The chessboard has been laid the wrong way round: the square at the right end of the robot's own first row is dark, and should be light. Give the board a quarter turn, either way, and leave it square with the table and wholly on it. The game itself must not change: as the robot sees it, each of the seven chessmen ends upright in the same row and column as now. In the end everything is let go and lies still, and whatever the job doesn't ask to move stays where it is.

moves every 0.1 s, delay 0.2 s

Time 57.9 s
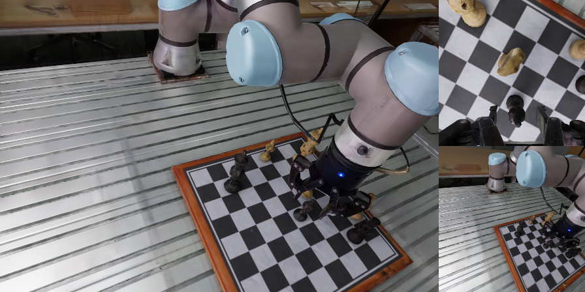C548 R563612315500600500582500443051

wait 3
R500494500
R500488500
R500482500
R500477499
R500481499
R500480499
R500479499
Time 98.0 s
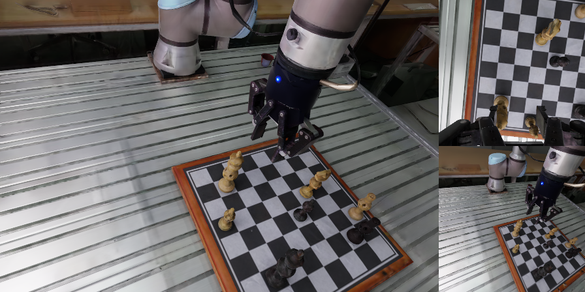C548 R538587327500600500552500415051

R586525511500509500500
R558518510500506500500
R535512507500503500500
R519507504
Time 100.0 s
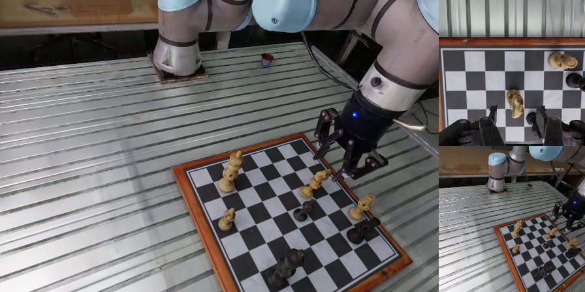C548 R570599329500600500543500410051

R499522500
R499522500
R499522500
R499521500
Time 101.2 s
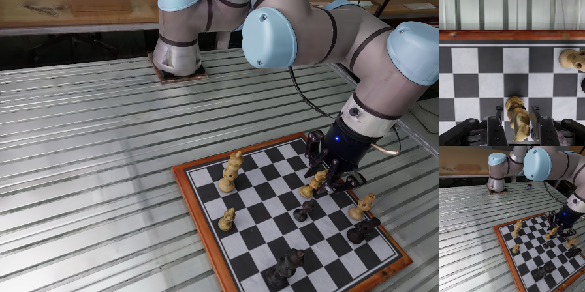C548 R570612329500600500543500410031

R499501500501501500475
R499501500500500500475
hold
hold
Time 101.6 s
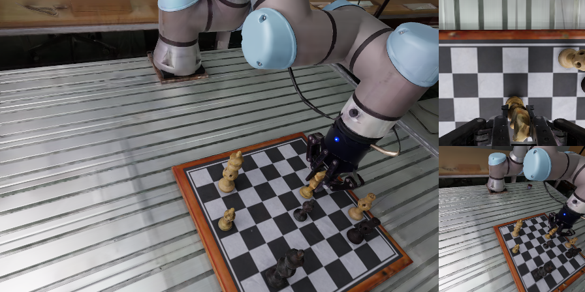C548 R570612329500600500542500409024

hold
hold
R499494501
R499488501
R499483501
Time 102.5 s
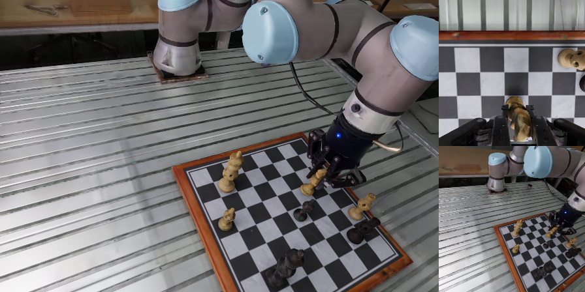C548 R570609330500600500543500410024

R500486499
R500491499
R500494499
R500496500
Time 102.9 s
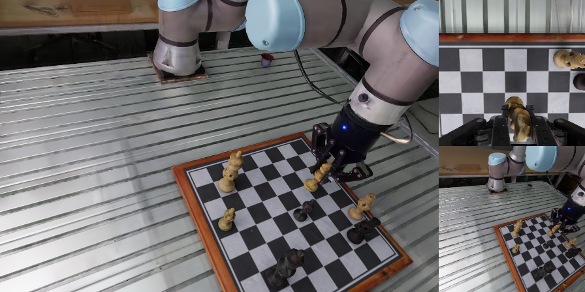C548 R570605329500600500543500410024

hold
hold
hold
hold
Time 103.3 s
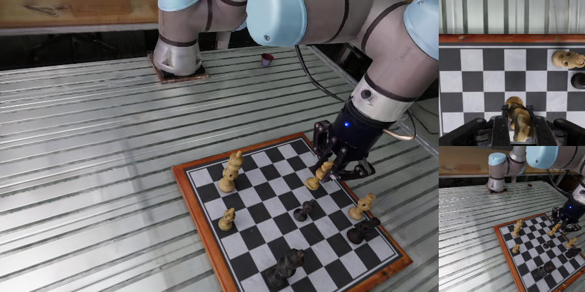C548 R570603329500600500543500410024

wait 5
R494502500501502501490
R489502500501503501490
R483502499501505500490
R478501499500506500490
R480500499500505500490
R479499499500505500490
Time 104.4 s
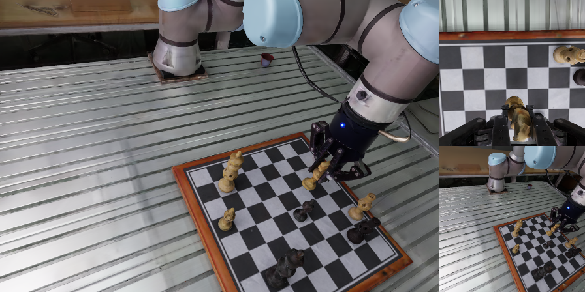C548 R567604329500600500541500409024

R479499499500505500490
R477499499500506500490
R476499499500506500490
R479499499499506500490
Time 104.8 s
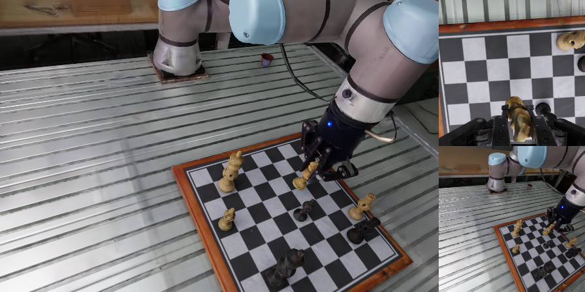C548 R562604329500600501537501407024

R478500499499506500490
R478500499499506500490
R477500499500506500490
R476500498500506500490
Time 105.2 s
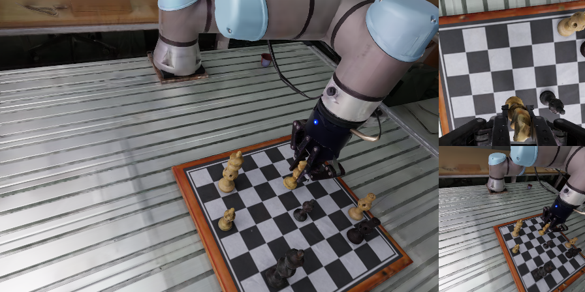C548 R557605329500600500532500405024

R479499499500505500490
R479501499500504500490
R480503499
R483508499
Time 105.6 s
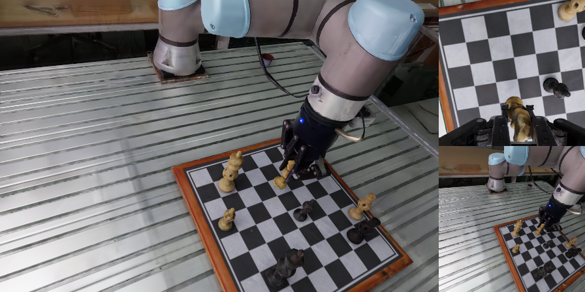C548 R552605329500600500527501404024

R486511499
R490516499
R494519499
R496519499
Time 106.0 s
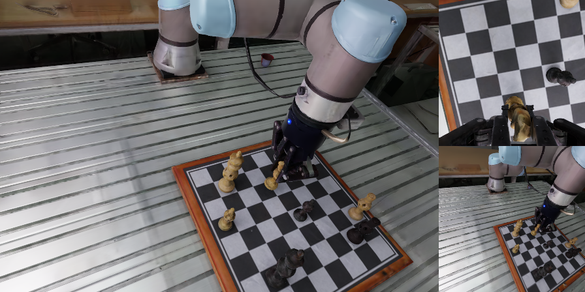C548 R547607329500600500526500403024

R498514500500500500527
R499509500500499500527
R499505500500499500527
R500502500500500500527
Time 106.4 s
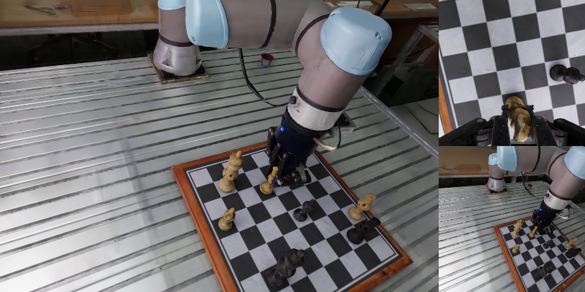C548 R546611329500600500526500403024

R500501499500500500520
R500500499500500500506
hold
hold
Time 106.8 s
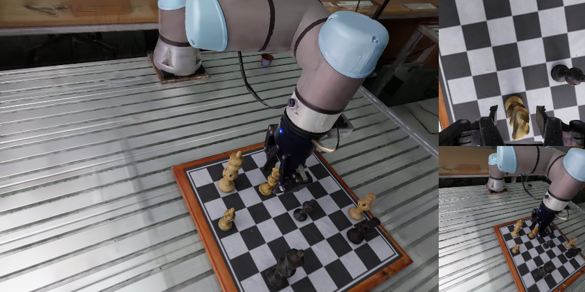C548 R546612329500600500526500403051

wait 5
R500494501
R500488501
R500482501
R500478500
R500482500
R500481500
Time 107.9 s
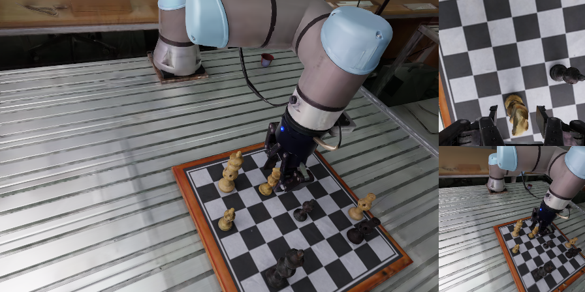C548 R546610329500600501526501403051

R500480500
R500478500
R500476500
R500481500
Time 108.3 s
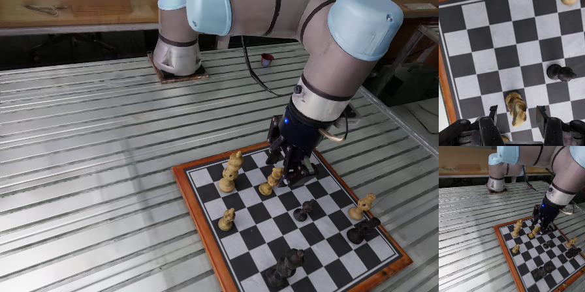C548 R546605329500600501526501403051

R500480500
R500480500
R500478500
R500476500
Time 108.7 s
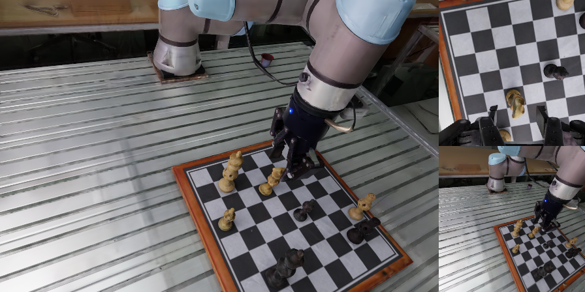C548 R546600329500600501526501403051

R500481500
R500486500
R500492500
R500495500
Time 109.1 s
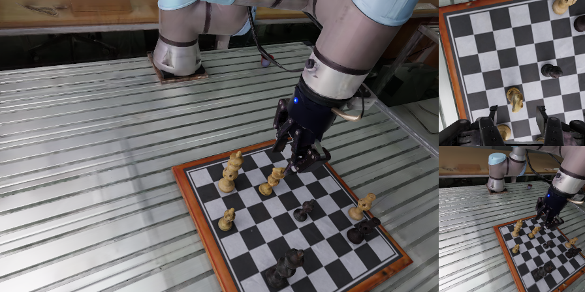C548 R546595329500600501526501403051

R500498500
hold
hold
R509499496500496500500
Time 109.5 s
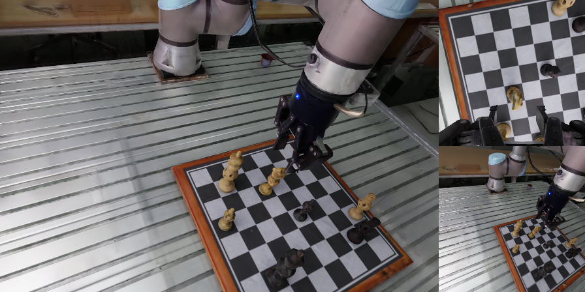C548 R546594329500600500526501403051

R534500486500484500500
R569502475500469500500
R607507469500454500500
R633513470500444500500
R611513479500454500500
R609516487500456500500
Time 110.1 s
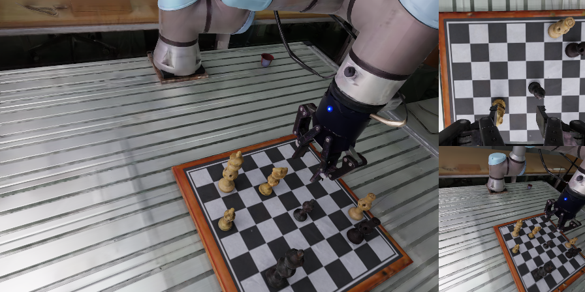C548 R560594323500600500546500411051

R588515495500465500500
R563512498500476500500
R541509500501484500500
R522506501501492500500
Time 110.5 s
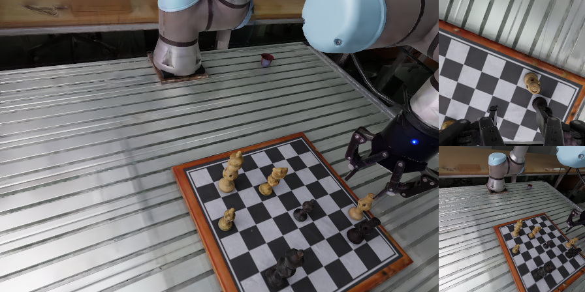C548 R586596319500600500576500435051

R511504501501496500500
R506503501
R503503501
R502502501
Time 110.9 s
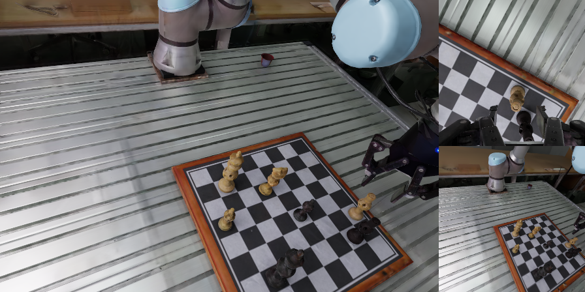C548 R593598319500600500582500442051

R501502501
hold
hold
hold
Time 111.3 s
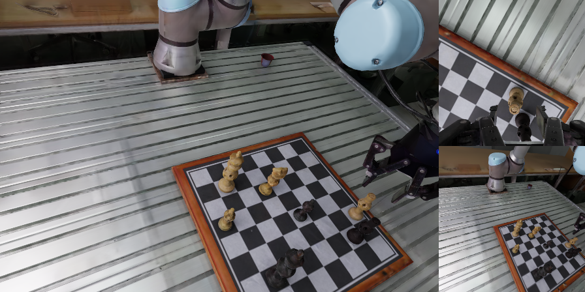C548 R594598319500600501582500443051

hold
R499505500
R499511499
R499517499
R499519498
R499521499
R499521499
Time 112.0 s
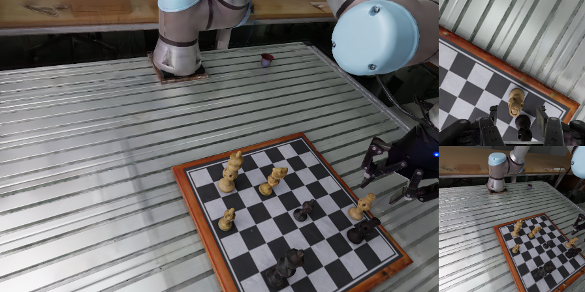C548 R594600319500600500582500443051

R499521499
R499517499
R499516499
R499515499
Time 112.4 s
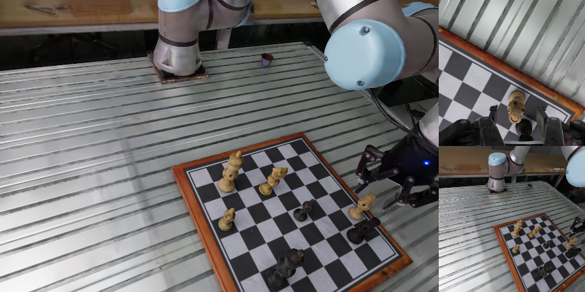C548 R594605319500600500582500443051

R499514499
R499514499
R499513499
R499510499500500500460
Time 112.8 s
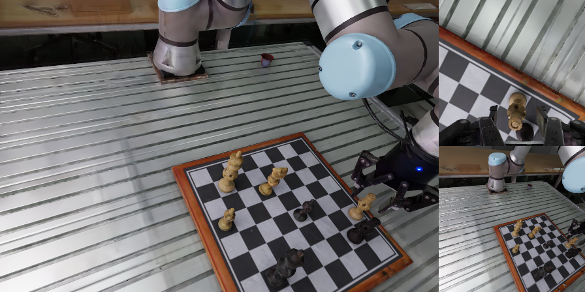C548 R594609319500600500582500443051

R499506499500500500460
R499504499500500500460
R499502499
R499501499500500500462
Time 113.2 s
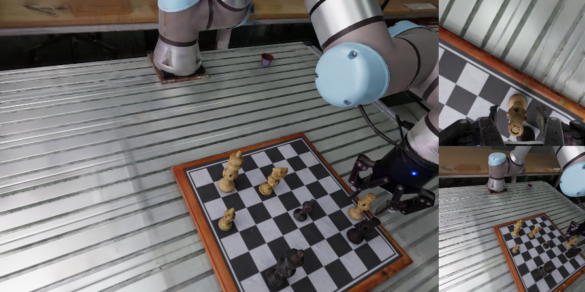C548 R594611319500600500582500443044

R499501499500500500475
R499501499500500500475
R499501500500500500475
hold
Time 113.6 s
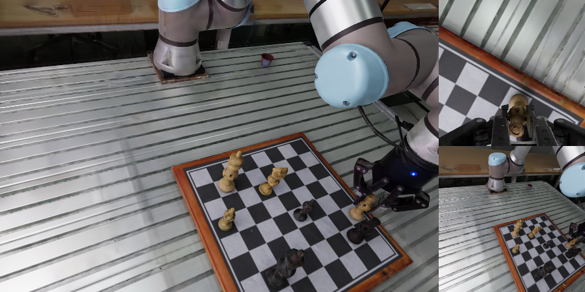C548 R594612319500600500582500443025

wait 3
R499494500
R499488500
R499482501
R500477500
R501479499
R501485499
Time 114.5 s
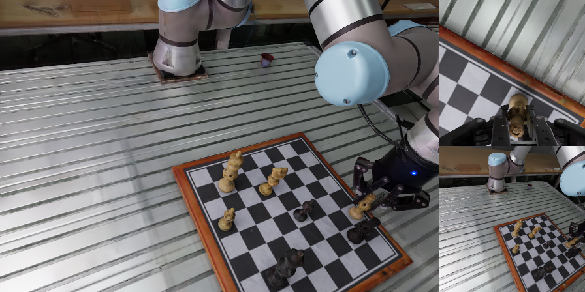C548 R594610319500600501582501443025

R501490499
R501493500
R500495500
R500496500
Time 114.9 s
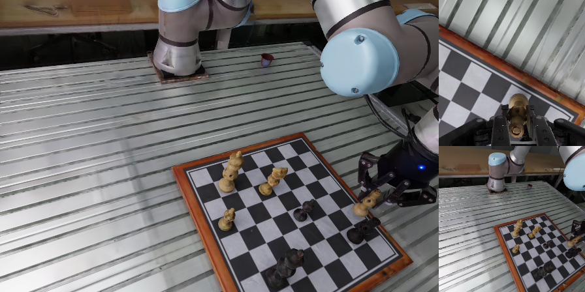C548 R594607319500600501582500443025

R500497500
R501498500
hold
hold
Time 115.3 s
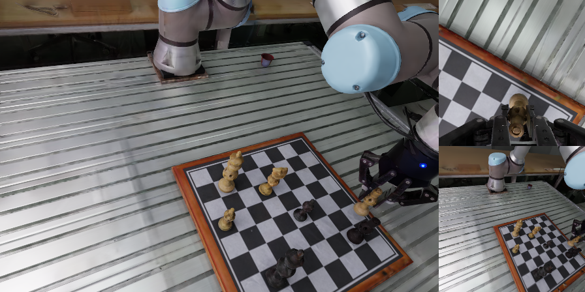C548 R594606319500600501582500443025

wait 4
R494500506
R479497522
R458496546
R438495569
R426498587
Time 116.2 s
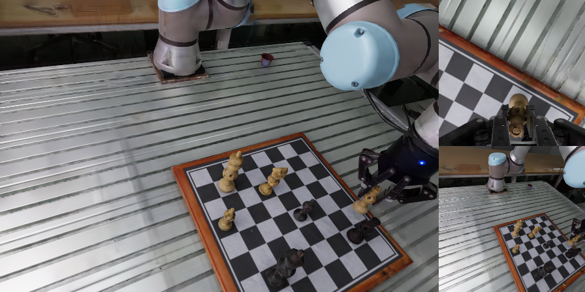C548 R592606321500600501582500443025

R425503592
R437505580
R456506557
R473504535
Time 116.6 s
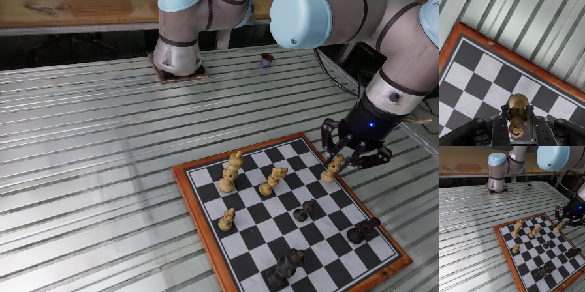C548 R577605339500600500582500443025

R485503518
R492501508
R496501503
R498501501
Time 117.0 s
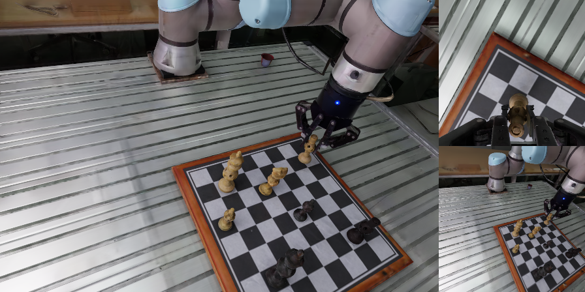C548 R569606350500600500582500443025

hold
hold
hold
hold
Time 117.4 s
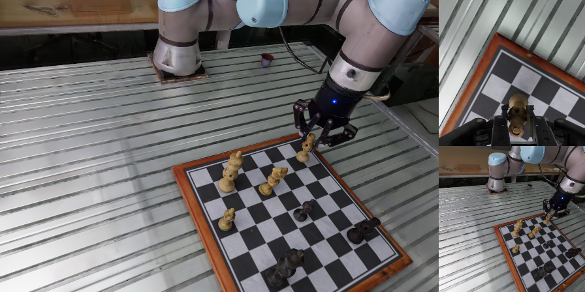C548 R568606350500600500582500443025

R500506500
R500512500
R500518500
R500521500
R500516500500500500527
R500512500500500500527
R500507500500500500527
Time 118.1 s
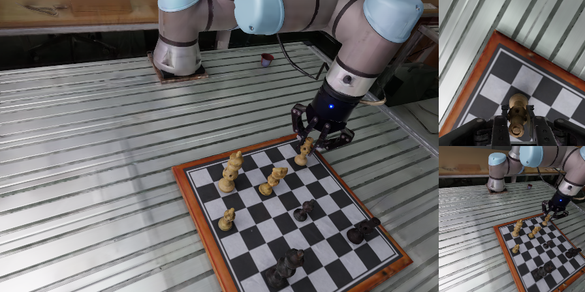C548 R568609350500600500582500443025

R500504501500500500527
R500502501500500500519
R500501501500500500505
hold
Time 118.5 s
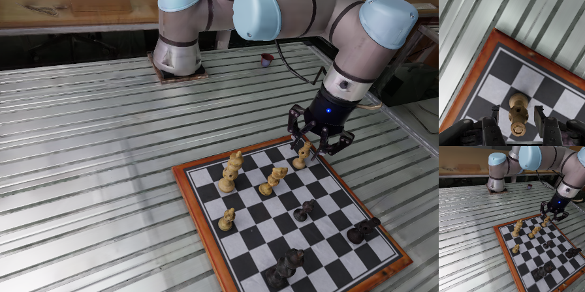C548 R568611350500600500582500443049

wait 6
R500494500
R500488500
R500482500
R501477499
R501476499
